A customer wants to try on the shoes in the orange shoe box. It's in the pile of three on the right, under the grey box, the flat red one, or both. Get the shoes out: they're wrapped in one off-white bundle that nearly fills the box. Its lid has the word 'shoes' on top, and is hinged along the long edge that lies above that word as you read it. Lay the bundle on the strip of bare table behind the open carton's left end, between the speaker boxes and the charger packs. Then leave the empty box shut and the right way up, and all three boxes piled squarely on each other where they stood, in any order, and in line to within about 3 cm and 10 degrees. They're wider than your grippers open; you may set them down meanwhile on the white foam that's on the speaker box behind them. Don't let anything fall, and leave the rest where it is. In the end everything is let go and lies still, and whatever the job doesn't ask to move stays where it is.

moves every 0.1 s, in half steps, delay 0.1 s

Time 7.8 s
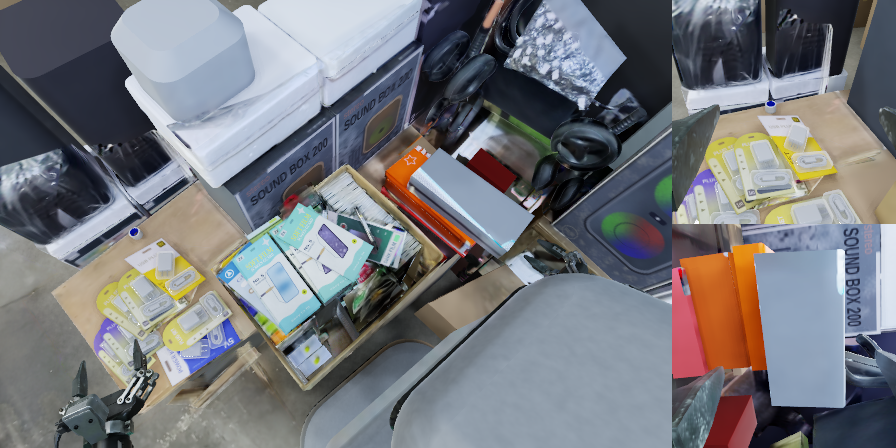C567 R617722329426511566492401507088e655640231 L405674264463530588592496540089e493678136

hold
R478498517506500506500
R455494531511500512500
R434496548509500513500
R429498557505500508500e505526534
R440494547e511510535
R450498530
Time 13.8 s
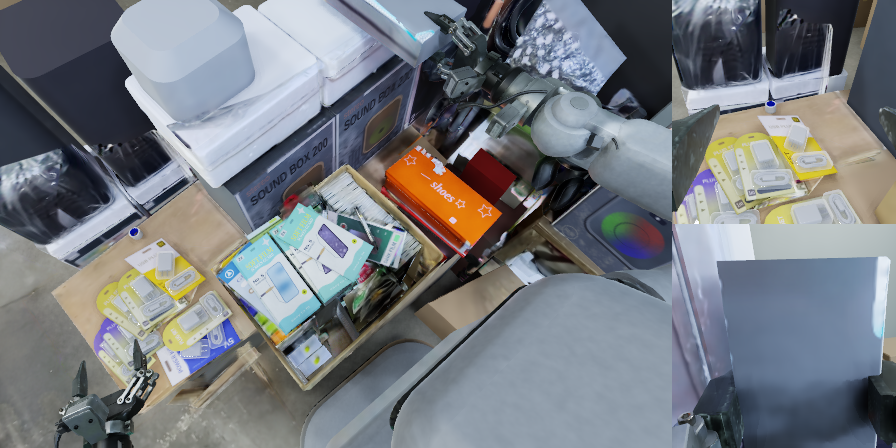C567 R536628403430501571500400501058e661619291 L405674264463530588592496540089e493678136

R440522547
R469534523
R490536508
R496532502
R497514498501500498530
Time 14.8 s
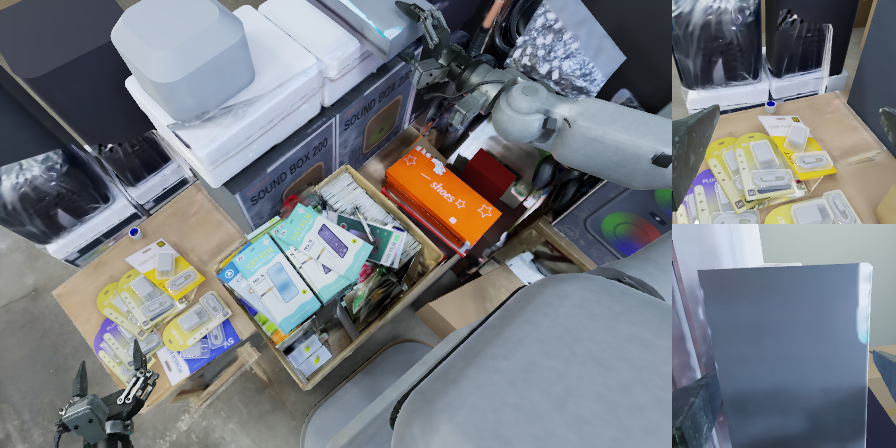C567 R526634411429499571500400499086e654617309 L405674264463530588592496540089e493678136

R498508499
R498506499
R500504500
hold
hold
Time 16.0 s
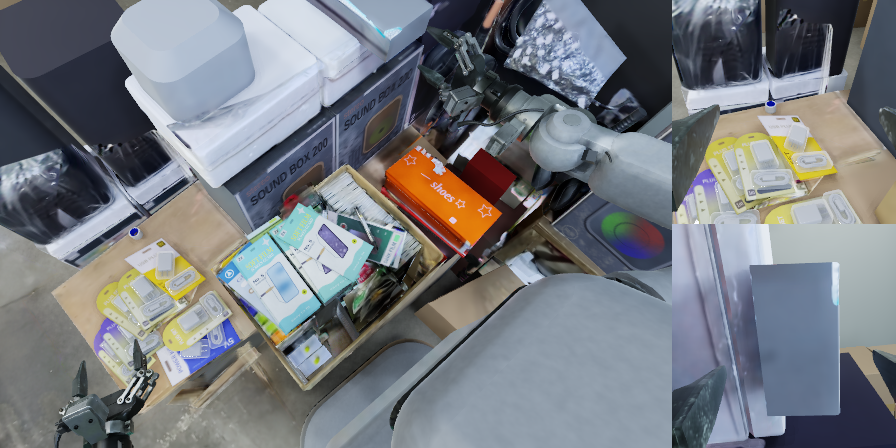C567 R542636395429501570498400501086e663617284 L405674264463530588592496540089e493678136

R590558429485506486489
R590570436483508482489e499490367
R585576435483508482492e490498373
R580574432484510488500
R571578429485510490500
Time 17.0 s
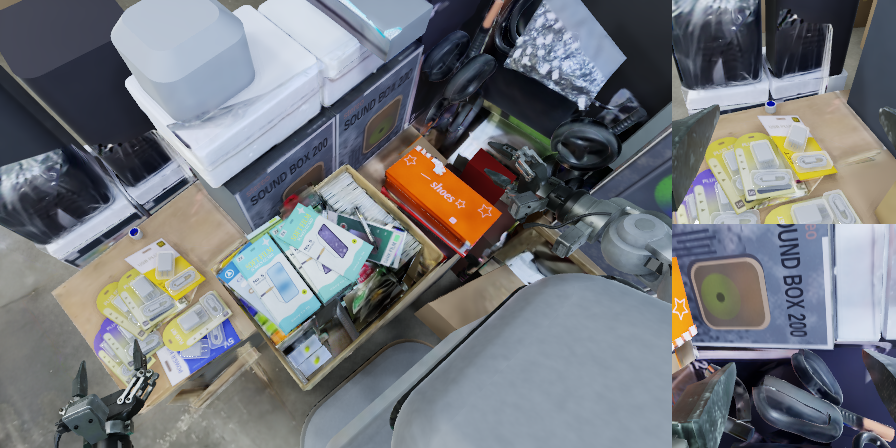C567 R579674358441531575479405523076e656612227 L405674264463530588592496540089e493678136

R553594415489510498500e454500426
R557594417490512496500e456498435
R553596427492512497500
R545600432494508499500
R532608449497502501500
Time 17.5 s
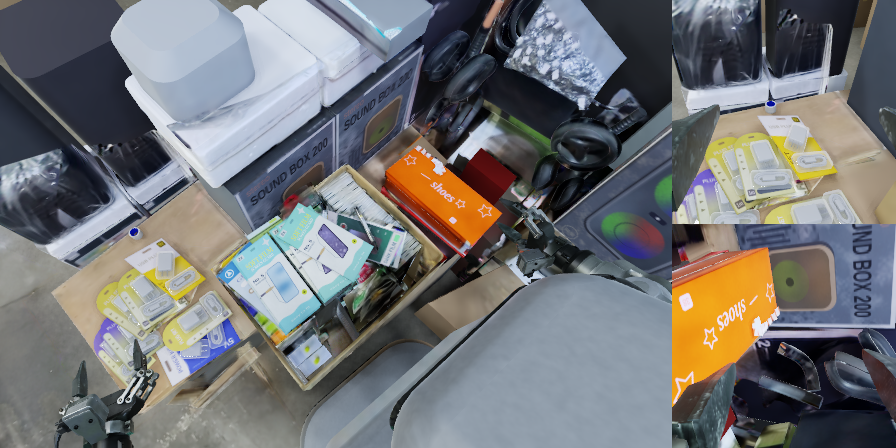C567 R591697338447538576477407530076e648612213 L405674264463530588592496540089e493678136

R522616464498498503500e531548541
R509622486501490506500e546572569
R497632493504484505500
R498602503504490505500
R499572506502494504500
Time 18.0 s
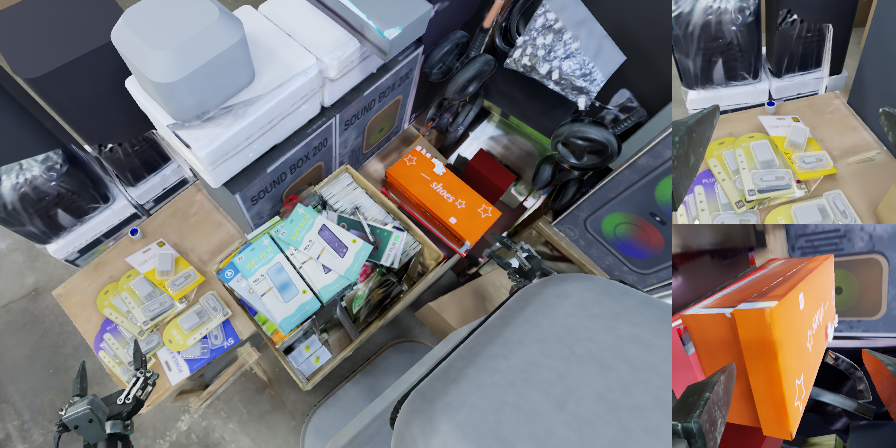C567 R594725332441535573477406527076e652626221 L405674264463530588592496540089e493678136

R497532505e508528524
R498512503e506508513
hold
hold
hold
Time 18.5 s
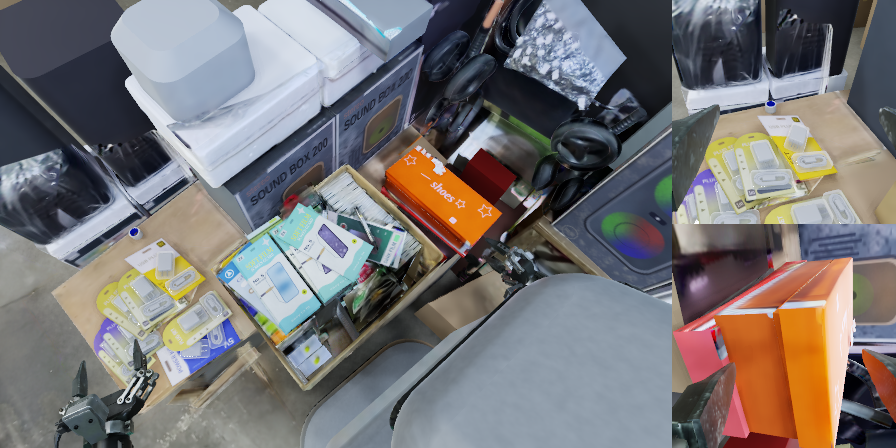C567 R594732332439534572477406525076e654634225 L405674264463530588592496540089e493678136

hold
R492498509
R485500517
R469498530
R458496540
R462492535
R471492524
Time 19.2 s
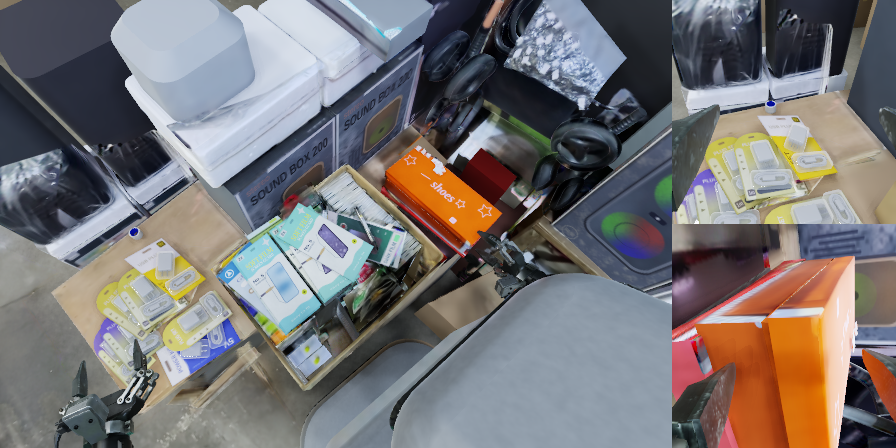C567 R589732338440535572477406526076e654637227 L405674264463530588592496540089e493678136

R484486511
R491474504498502499500
R493450503497506498500
R492428502497508498500
R489412517498510496500
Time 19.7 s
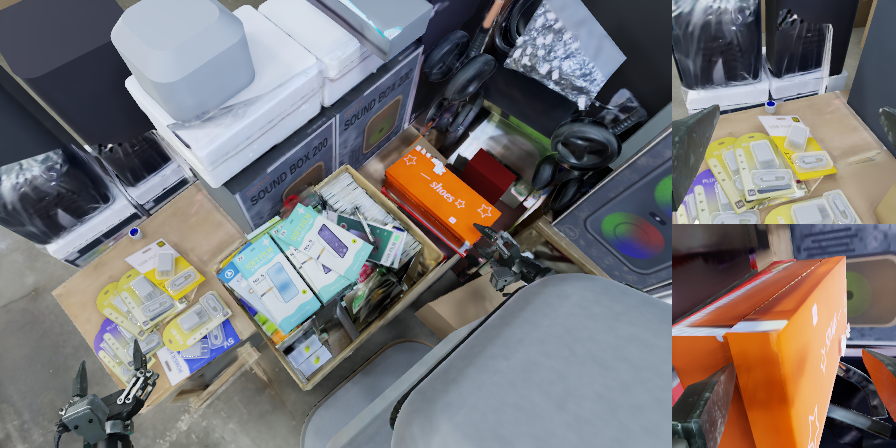C567 R586727340442537573477407529076e654634226 L405674264463530588592496540089e493678136

R491404532496512495500
R502398549496512495500e507440497
R517400556494514494500e507442504
R540416565493514493500
R554428569493514493500
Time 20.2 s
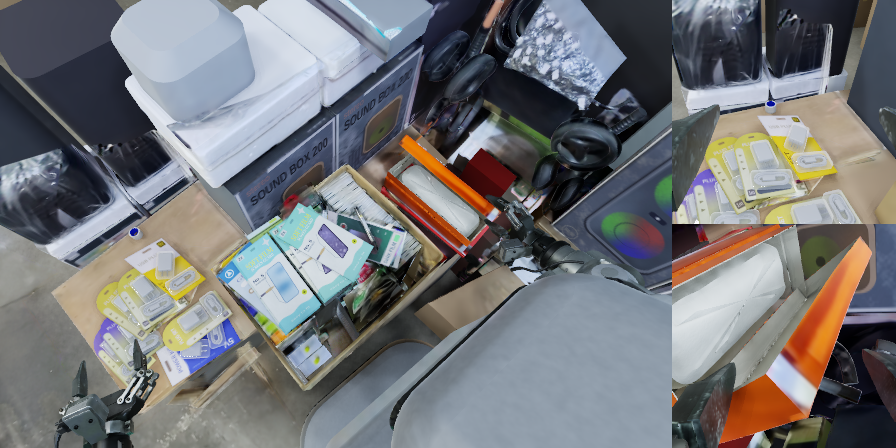C567 R589706350454545577478411539076e655621224 L405674264463530588592496540089e493678136

R566454572495514492500
R568474573495514492500
R557490559494510494500
R541494544498506496500
R521496523
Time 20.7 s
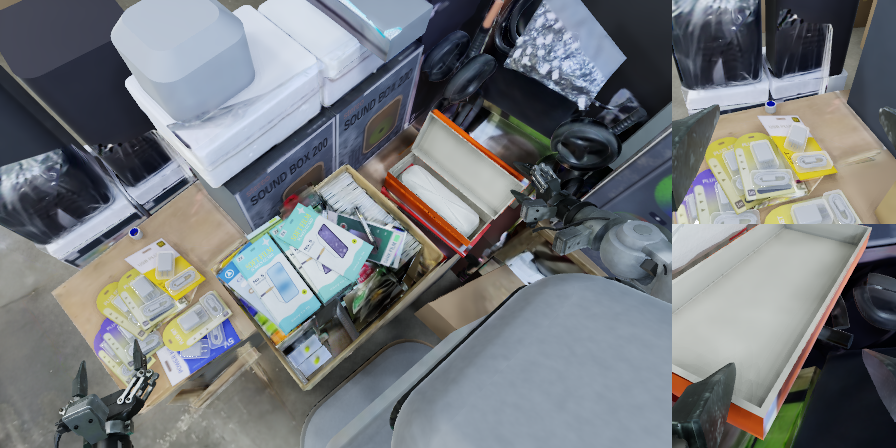C567 R604699365465552578479415548076e658618230 L405674264463530588592496540089e493678136

R506498509
hold
hold
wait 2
R493498500500492493505
R487498499501482487505
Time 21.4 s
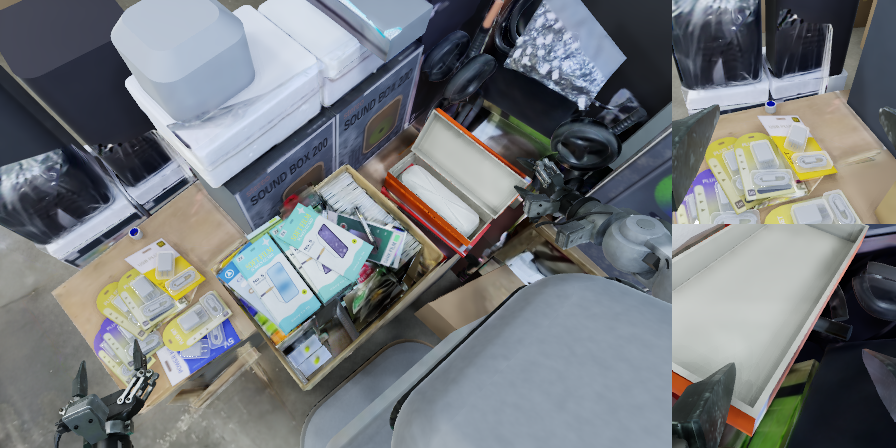C567 R605699367466553578478415548076e659618232 L405674264463530588592496540089e493678136

R474498496502466475500
R469500493502456466500
R464500494503452464508e514478542
R465500495502452463508e512492538
R466502498503452464506
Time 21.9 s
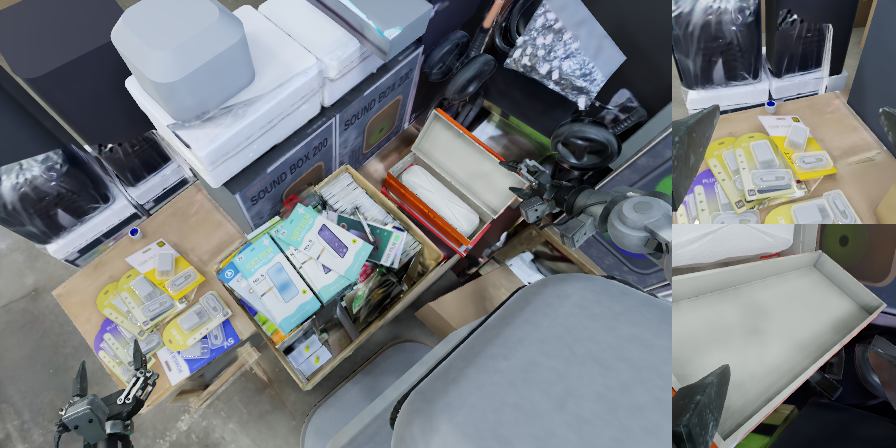C567 R597700365456562565443425532084e662612241 L405674264463530588592496540089e493678136

R465504499503452464500
R468514499501452465500e512504560
R467520500503450464500e512512564
R467524508505452465500
R466530502502452466500
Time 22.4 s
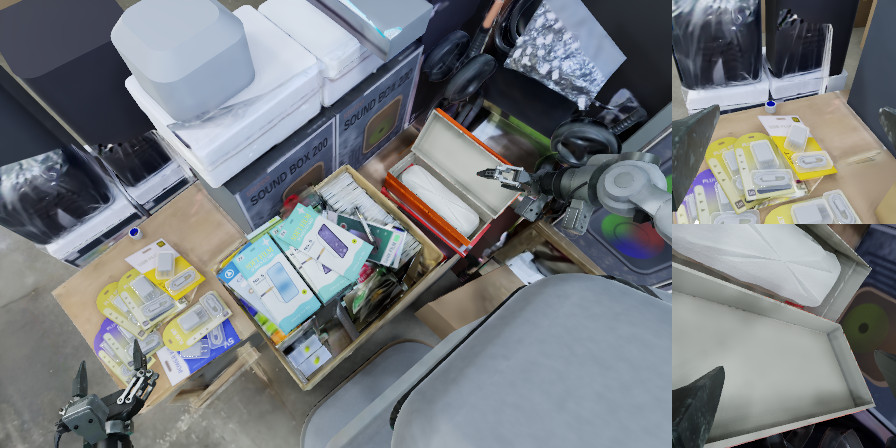C567 R589704364454576546414449498088e664612256 L405674264463530588592496540089e493678136

R468536501501450465500
R470538502501450465500
R468540501502450466500
R467540500502450466500
R468540499501452465500
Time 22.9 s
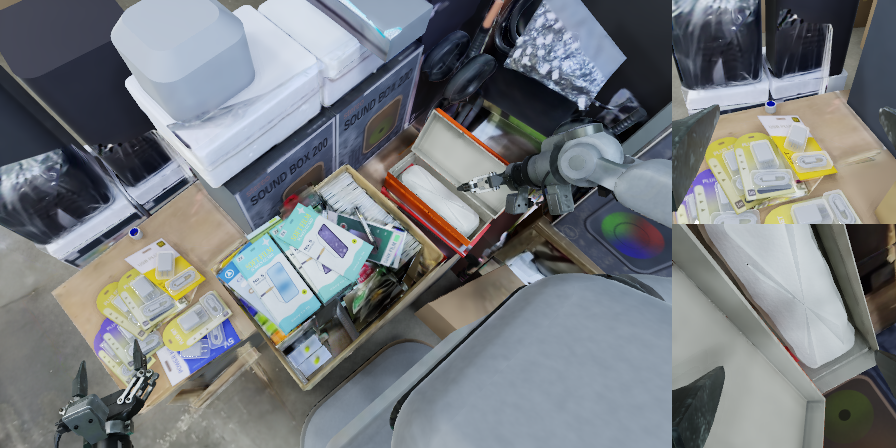C567 R582713365464589529412478457088e664610279 L405674264463530588592496540089e493678136

R467538500501452465500
R474530500500462474500
R478522501502474482500
R494512499501488491500
R498504496
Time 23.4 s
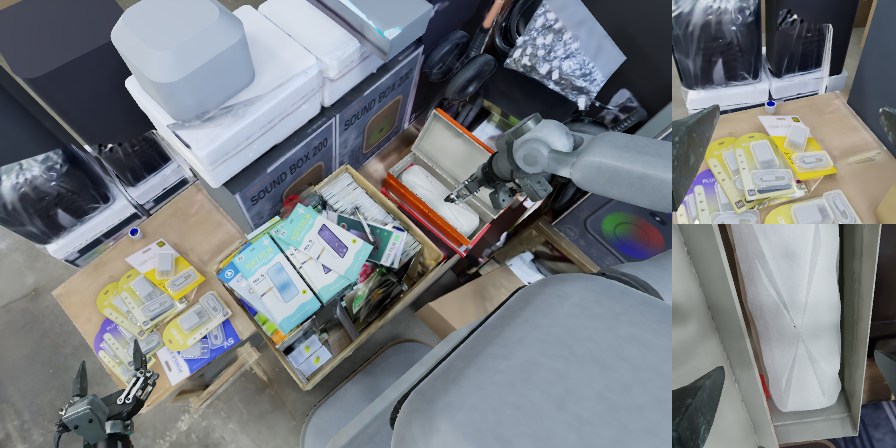C567 R576721365478595521427498431088e658610299 L405674264463530588592496540089e493678136

hold
hold
hold
R496516502
R491530506
R486554508
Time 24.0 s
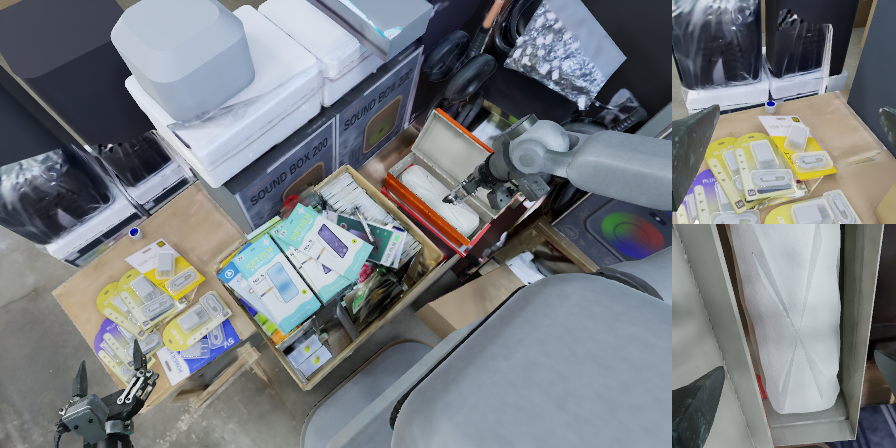C567 R575722366478595521428498430088e657610302 L405674264463530588592496540089e493678136

R482570510
R486572508e475530548
R491566506e476528542
R492542509
R496526507
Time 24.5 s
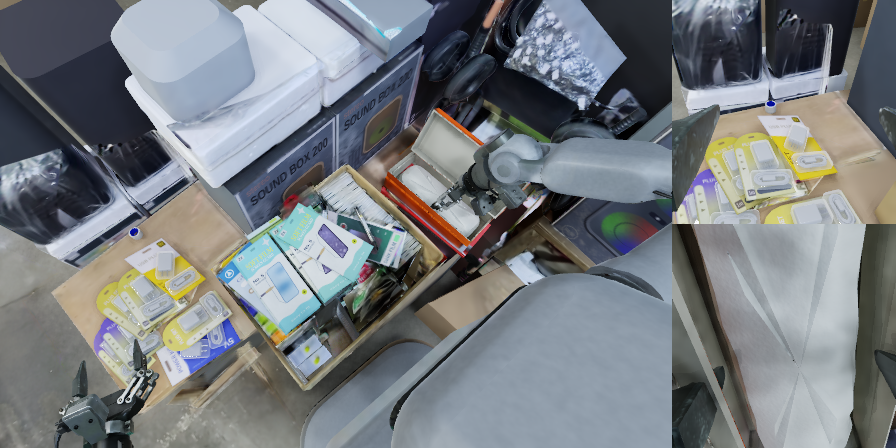C567 R571737368478595520428498430088e652614312 L405674264463530588592496540089e493678136

R501512503
R499506497
R501508498498498499493
R501514503498498499493
R502512501498500499495
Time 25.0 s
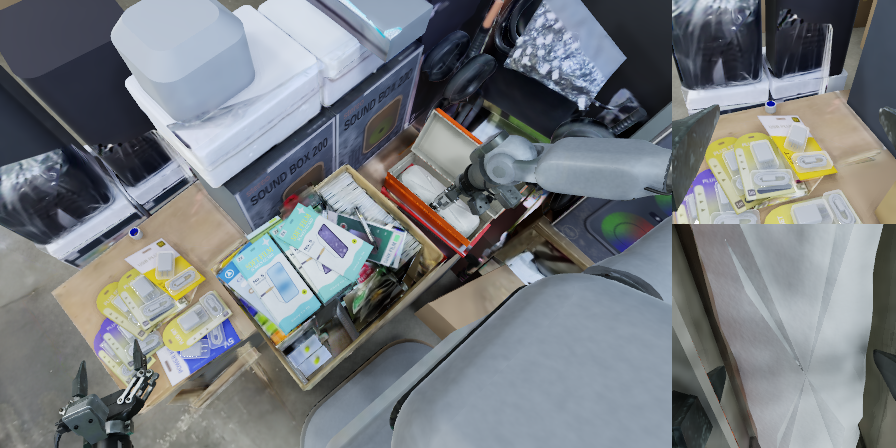C567 R570739370478595520429498430085e650614315 L405674264463530588592496540089e493678136

R506508499
R506506499
R506506499
R506504499
R506504499
R506504499
R506504499
R506504499
R506504499
R506504499
R506504499
R506504499
R506504499500500500460 L505500503500502496500
R506504499500500500460 L510498506501502494500
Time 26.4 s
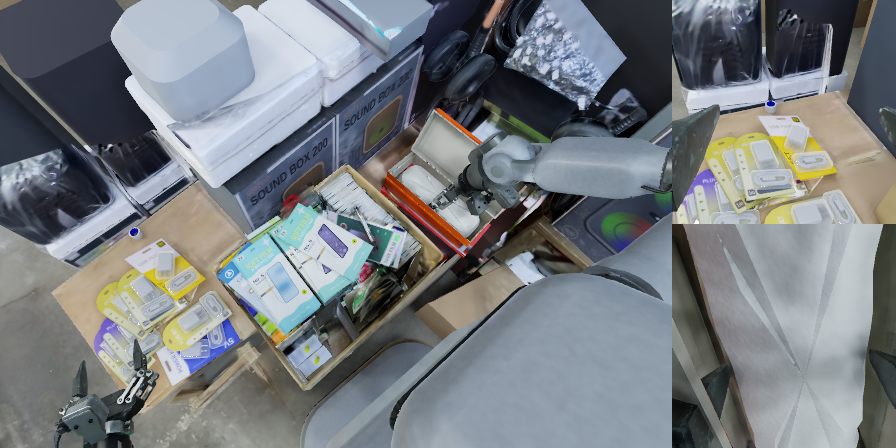C567 R570740370478595520429498430082e650615316 L405674264463530588592495540089e493677136

R506504499501500498460 L519494514503504488500e475476480
R506504499501500498460 L531492522504508479500e465468473
R506488499502500501460 L545498526503512473500
R506474499505500503490 L549496528504510472500
R500438500508500510490e541508434 L550490534506510471500e461482490
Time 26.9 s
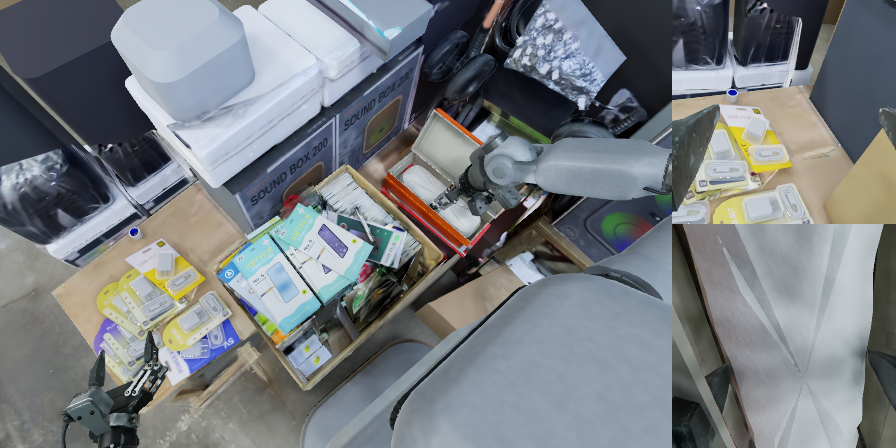C567 R571740369478595521428499430081e651615313 L413673269475533591591477534089e487674133

R487406506514500516490e548510412 L550486536507512469500e446458473
R482386510516502524490 L552498530503512469500
R483380504515502528490 L549500528503512469500
R486368508516502534490 L546496531505512470500e453470489
R487360509516502538490 L545496530505510470500e451468491
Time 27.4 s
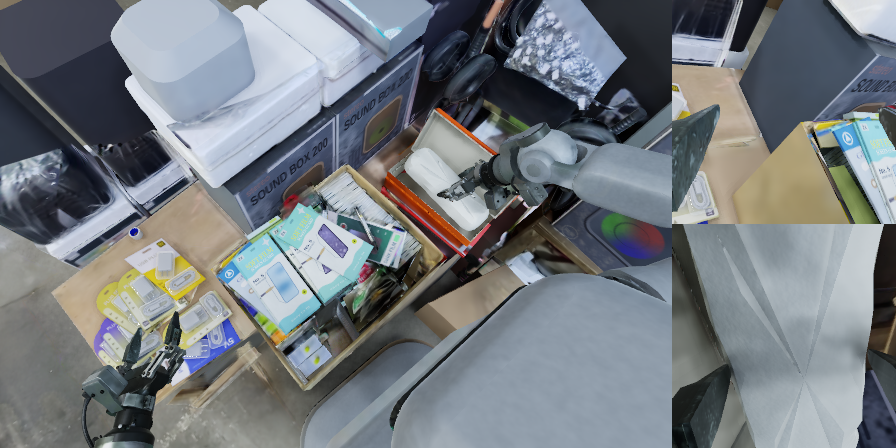C567 R571718369463588529429494430081e661615292 L426670277494532595583450522089e476669131

R488356511515504540490e519482394 L547500530503510469500
R491356511515504540490e511478403 L549500531503512469500
R482370498510502537490 L546494531506512468500e449468499
R472384492504502535490 L546494531506510468500e440452493
R447400479493498533490 L549504528503510469500
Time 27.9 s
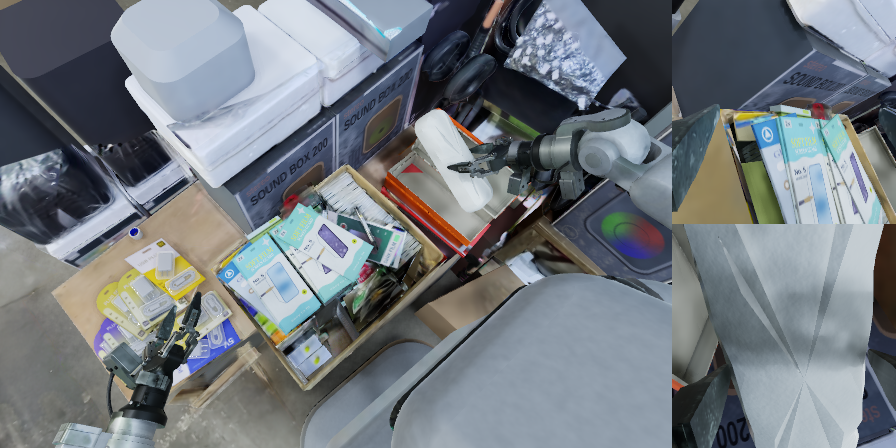C567 R567686369437568537432475431081e665613269 L439667286512525596567427511089e464663131

R434414470488494530490e501488503 L550502529503512469500
R411434458480490528490e498480534 L546496531504512467500e439460511
R399456446472488522490 L546494531506510468500e430448510
R384468437466484521490 L547502530503512469500
R381468435464482520490 L550500529503512469500
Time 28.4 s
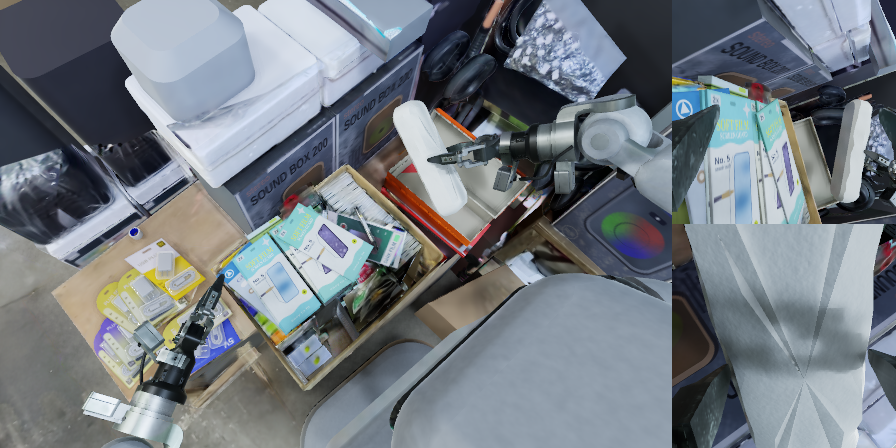C567 R548671359420557521445446437081e665613274 L452665293528515595543410501089e451655134

R379470433464482520490 L546496531505512470500e455496531
R381472435464484520490 L548492533506512468500e460504534
R382476433461484521490 L546498531505512470500
R383478434461484521490 L548494533506510468500
R383478434461484521490 L550492534507510467500e495548542
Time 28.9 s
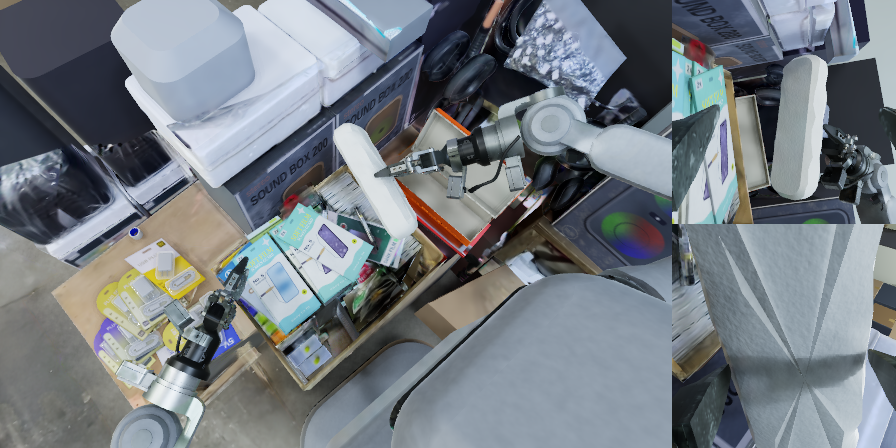C567 R518665342410544492464418455081e659614298 L465663301540501592515401494089e444659142

R384476432462484519490 L548492533506512468500e491542544
R384476432461484521490 L541496528504510472500
R386476433461484521490 L536496525504508474500
R414482449472488515490 L526498519503506483500e493516526
R441486463481492512490 L513500513502504489500e480496516
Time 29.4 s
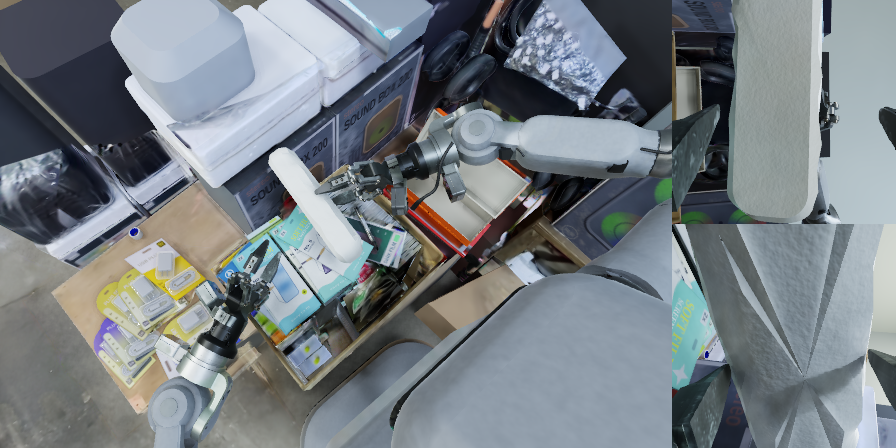C567 R490660327407522469483403483081e644616323 L476661308546485588489401489089e445670151

R471488482490496508490 L504502505
R491490492 L501504503
R498488499
R498486499
R498486499
R498486499
R498488499
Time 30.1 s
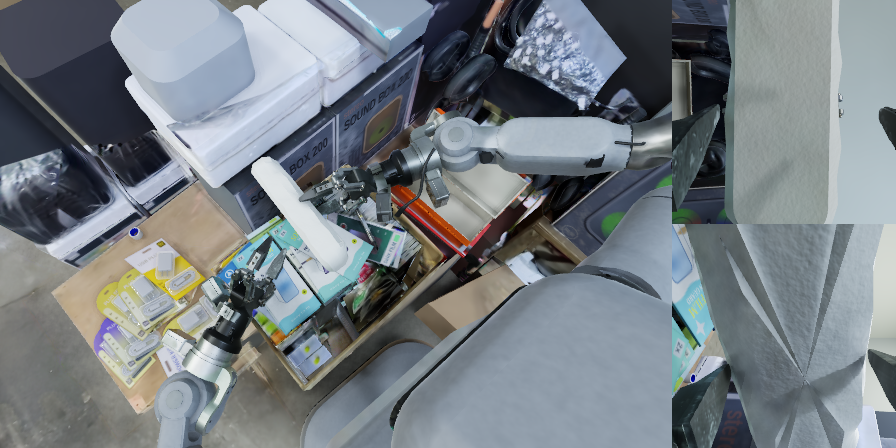C567 R485660323408517466486402488081e639617329 L477661309547483587486402488089e443670153

R498492499
R498494499
hold
hold
hold
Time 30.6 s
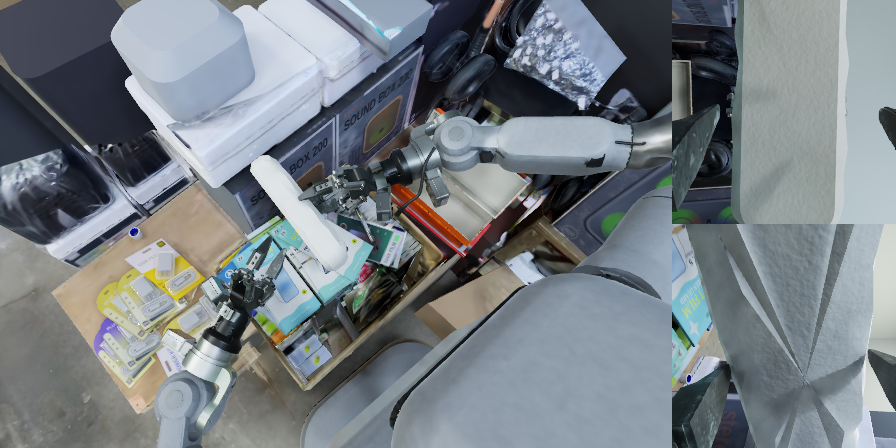C567 R485659323407516466487402488081e639617329 L477661309546483587486402488089e443670154

hold
L507500516
L511500531
L520496543
L524496553e493532552
L526492549e491526551
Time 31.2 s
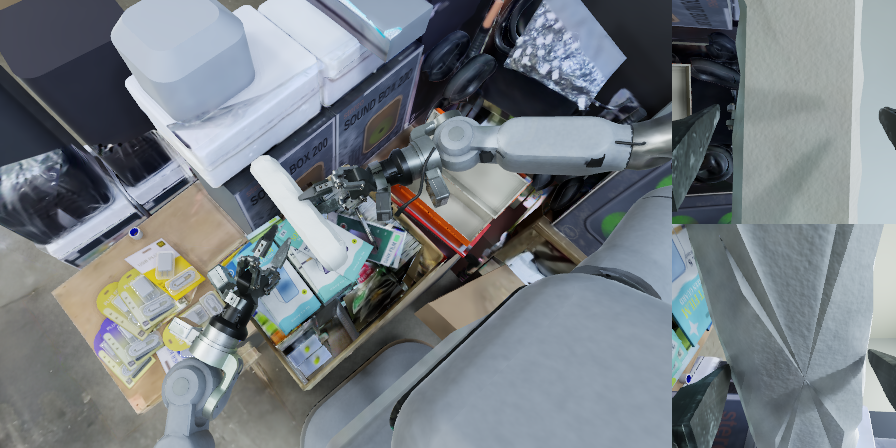C567 R485659323407516466487402488081e639617329 L479661316546483587485402489089e443675159

L526492545
L520492532
L512494522
L505498510501500498460
L502500504501500498460
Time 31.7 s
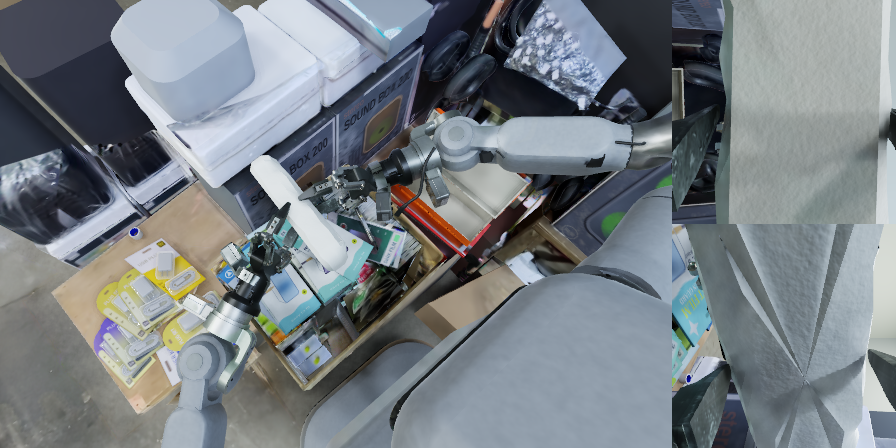C567 R485659323407516466487402488081e639617329 L484659325546483587485402488085e443680168

L500502500500500500460e491494499
L501502498500500500460e491492499
L503502499500500500460
hold
hold
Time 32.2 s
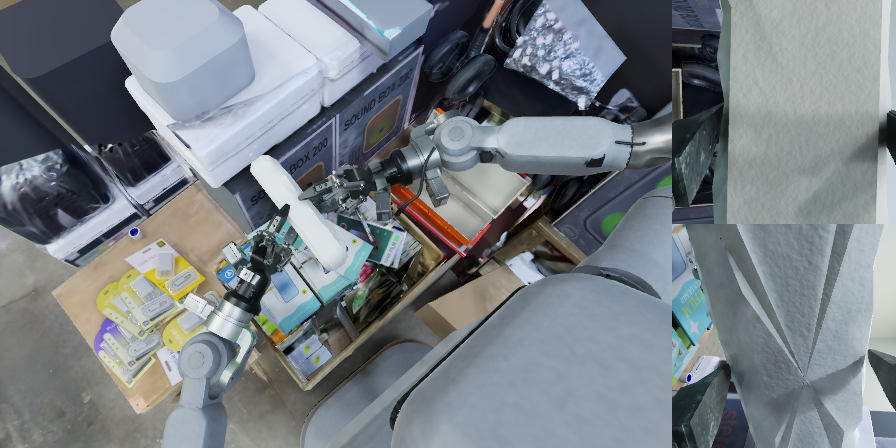C567 R485659323407516466487402488081e639617329 L484659325546482587485402488082e442680169

hold
hold
R500498500500500500514
R500498500500500500508
R500498500500500500507
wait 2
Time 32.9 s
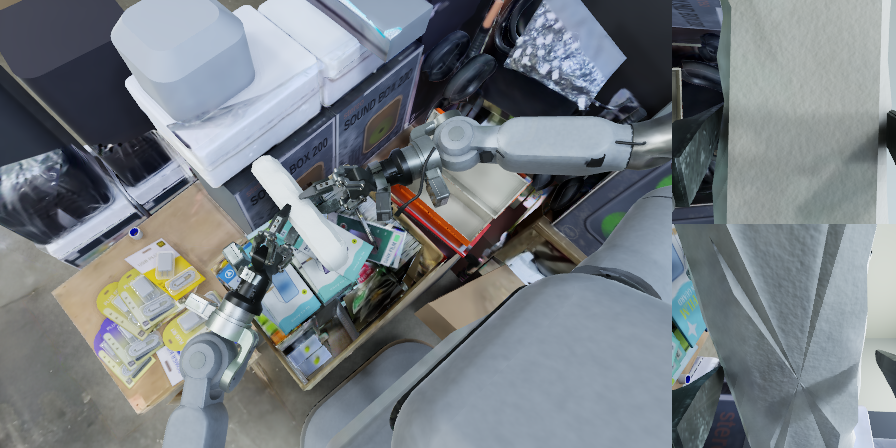C567 R485659323407516466487401488089e639617328 L484660325546482587485402488082e441679169

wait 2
R521500508 L480500494495500508490
R542496517 L463500491488500516490
R579490536499506497500 L423498483477496528490
R609500545500508493500 L408482473474498538490
R625514550499524490483 L396472470472500544490
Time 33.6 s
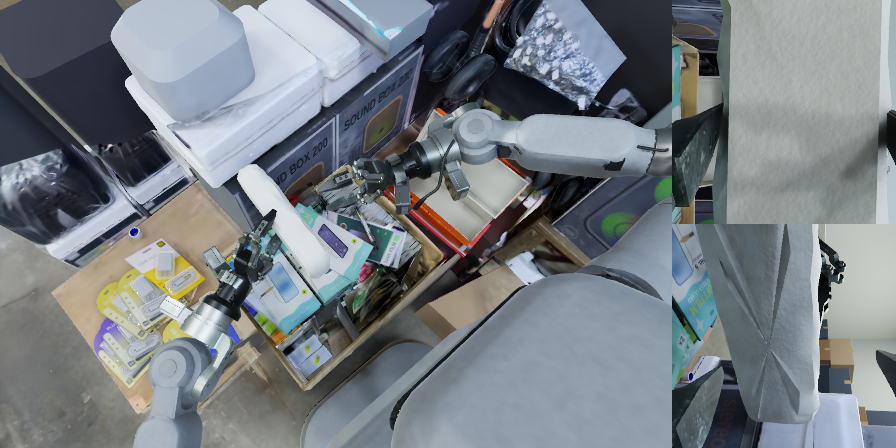C567 R496656326407516466487401489089e646616319 L474664322547503588500400504082e434670165

R627528546498536485483 L396474470471502543490
R631540532496540481471e575502332 L394476474470500545490
R630542530494540480479e557504326 L390480476470498545490
R626536532495542482471 L394488488471500543490
R629538531496542481480 L397500499471500543490
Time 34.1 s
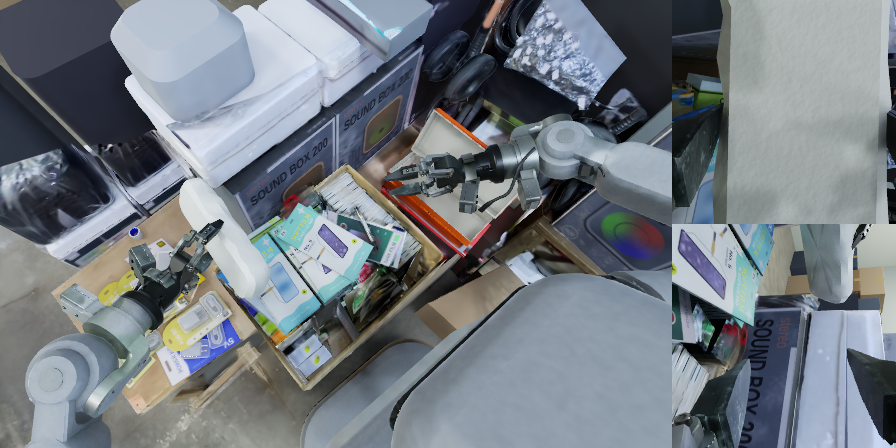C567 R527662337404528495472404497056e663613283 L447665313537549579538414535082e421649166

R632540531495542478472 L407512520471500543490
R632542531495544478480 L415522534469500542490
R632542531496542481473e484484372 L427540553470500540490e467478616
R632544526495542482482e478494385 L428552566470500540490e475472623
R633544529494544487480 L435568573466500540490
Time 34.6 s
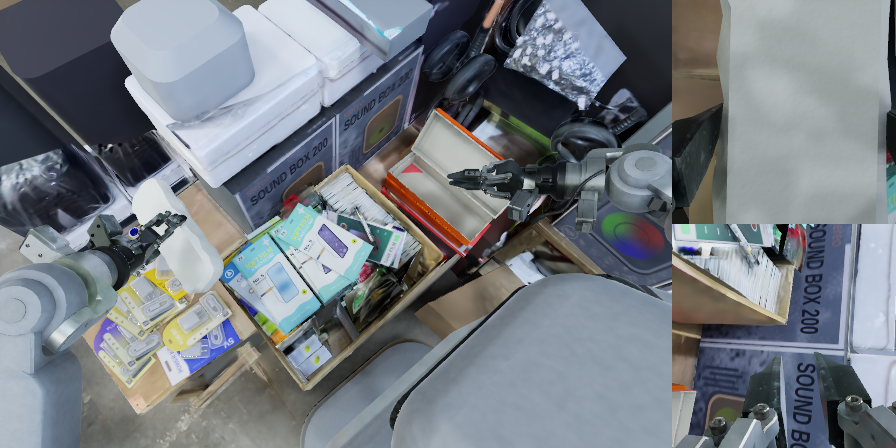C567 R559670345414543528459410513016e663607249 L423675319510580559566450556082e413644189

R634548527493544489488 L438572577467500538490
R633554525493542489500 L447580573472500534490e496450616
R634556523492542490500e474516432 L448586564475500532490
R634558520493542493500e476528437 L463598552481500523490
R633554522495544497500 L477604544484498518490e522502578
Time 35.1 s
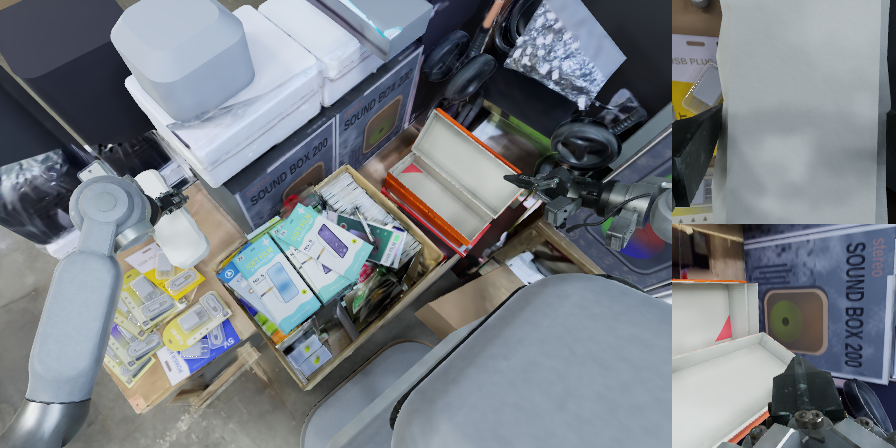C567 R591679353433551554460414531000e657607230 L408696335481591537576490564082e412638218

R632560519495544497500 L489616533489498510490e520510558
R630562518493542496500 L499620528494500506490
R594582516493542496500 L502624520
R560602517490544496500 L511628516
R516594508491534499500 L510596514e518516528
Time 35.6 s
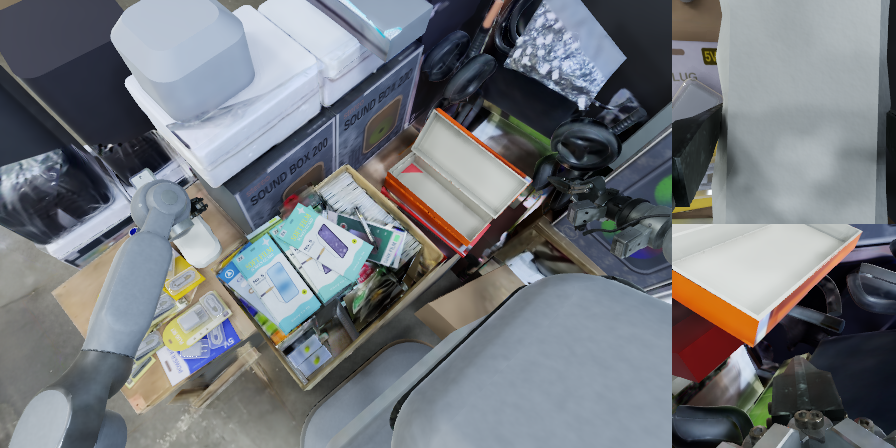C567 R620694361461554575473416547000e654614222 L407726343474592531576500565082e418644231

R491576504493522500500 L506566509e510498525
R485546498494508501500 L497524508
R490522494 L496500510
R500512493 L498490511
R501512494 L501490510
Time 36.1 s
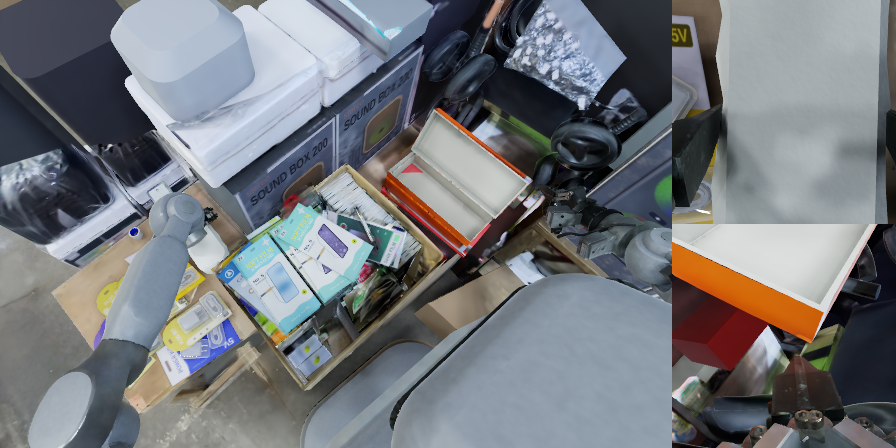C567 R620705362471556578480417552000e654622223 L407738344475592529576500565082e420646234

R501512494 L504492509
R503508495 L504492509
R502506497 L503494507
R502504497 L502496504
hold
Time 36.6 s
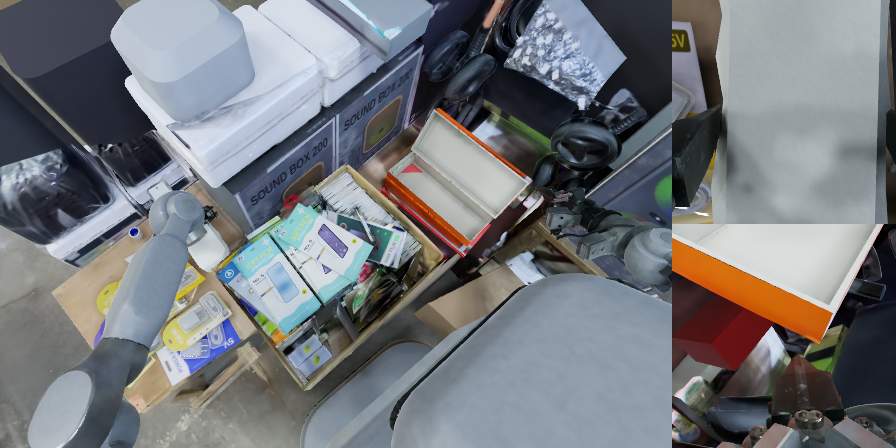C567 R621706362471557577479418553000e654622223 L408738344475592530576500565082e420646235

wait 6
R495508511 L500512500
R492516524 L501524503
R481526545 L503552499
R474536560502502501500 L505572496e514510518
R457512527502498501500 L503576492e515510521
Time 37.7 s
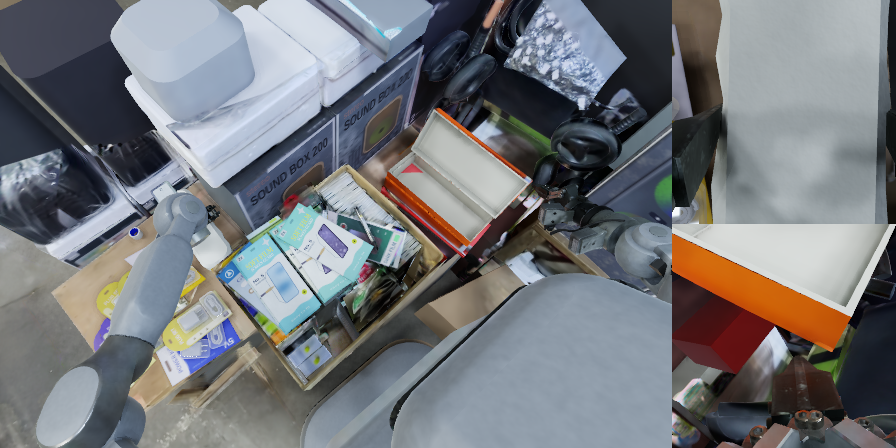C567 R619711367472558577479418554000e656625227 L409743346475592531576498565082e422647236

R444486488501494503500 L497566493
R433470453501488503500 L493544496
R427468433500486500500 L496534491
R425486424500484500500 L496518495498500499514
R423502423499482502500 L498510496498500499508e499488509
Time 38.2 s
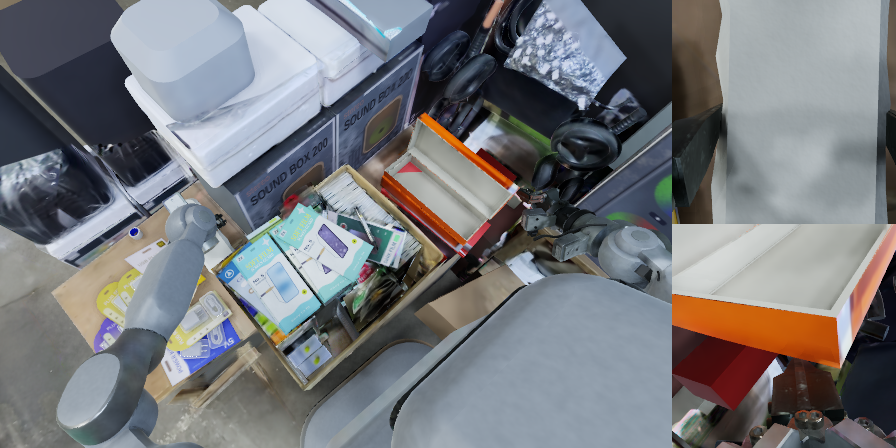C567 R606708360467557575475418552000e656625226 L409754346475592531576499565082e424650239

R427530428499484502500 L504492490497500501506e490478501
R431546433499484502500 L505478484
R441564444498484503500 L513452475
R451574458500486504500 L518430467
R470570472499490502500 L514406462
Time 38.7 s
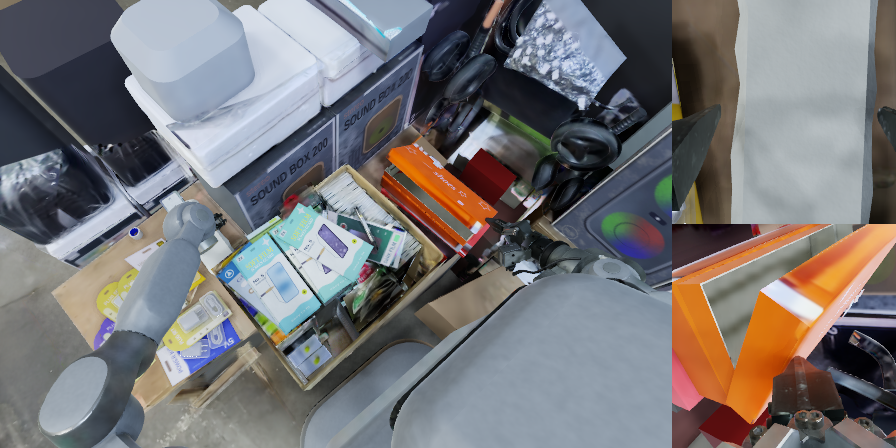C567 R590718344456557569467418547000e654624222 L410746343474592529576500566088e421644236

R480560483499492502500e510528525 L513398456
R489538495e510518522 L502392447
R496524500 L500388443
R496508502 L496386443
L496388443
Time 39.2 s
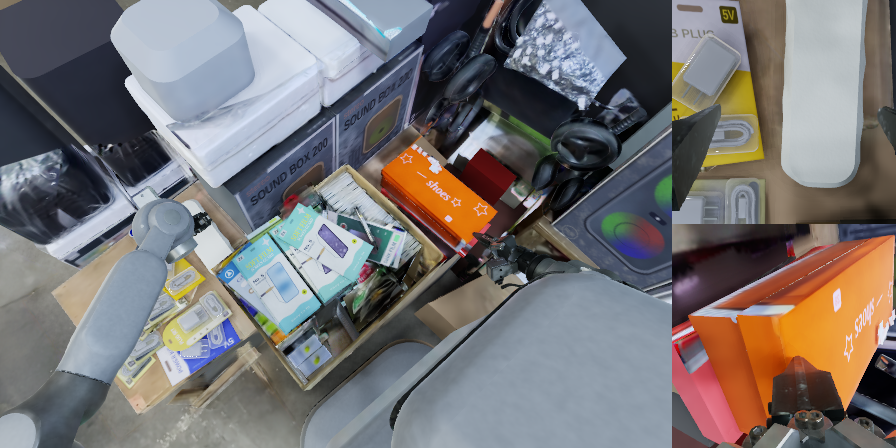C567 R586729341452557566466418546000e655630226 L410719330475592529575500566088e412632222

L498416458
L498444470
L502480482e495470485
L499498490e497478493
L500508493
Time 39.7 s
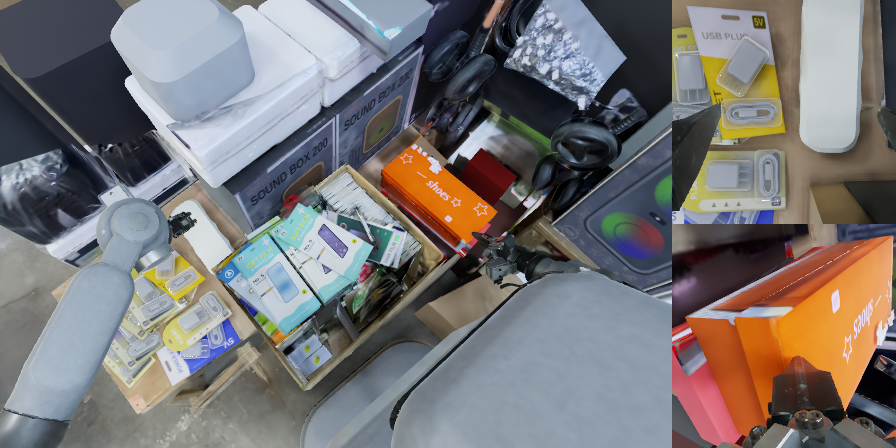C567 R586729341452557566466418546000e655630226 L409701323475592531576499565088e409623213

L501512494
L501510494
L501510494
L500508496
L499506497
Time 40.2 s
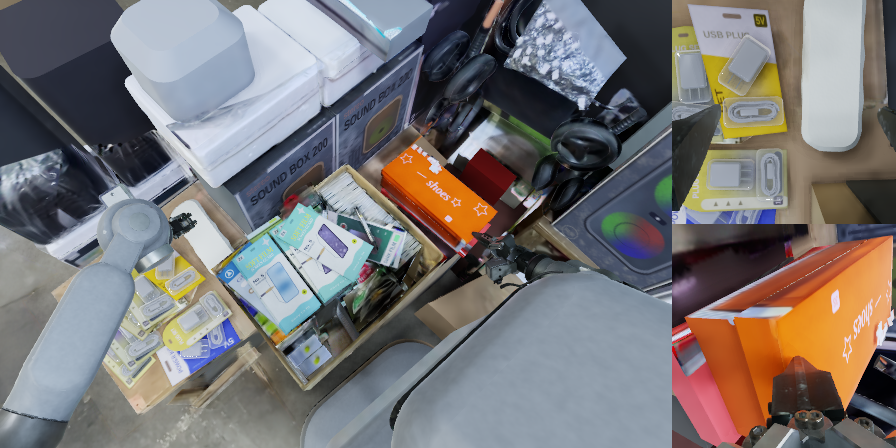C567 R586729341452557567466418546000e655630226 L409702323475592530576500565088e409622213

L501504498
hold
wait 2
R505480508504498505514
R507460516511496509509
R516420534521494516526
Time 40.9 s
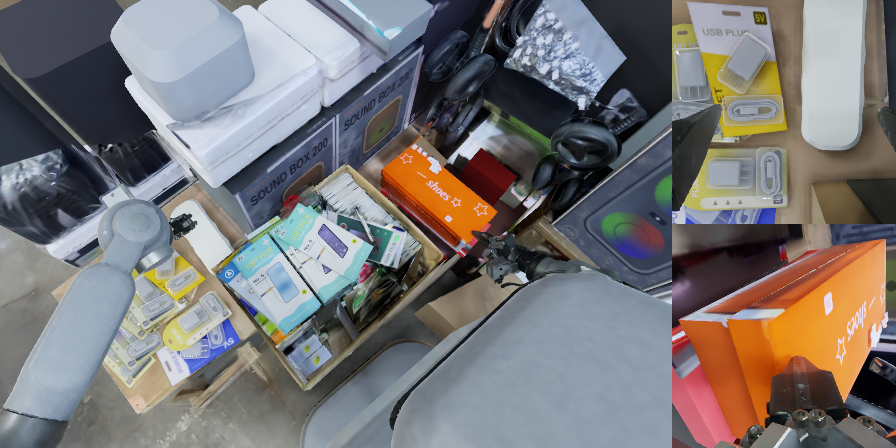C567 R586727342449554567467416543005e655630226 L409703323475592530576500565088e409622213

R523390545528492520520
R520380550528492520530
R509380550524494518520
R487378551519494514522
R468376551518494513513
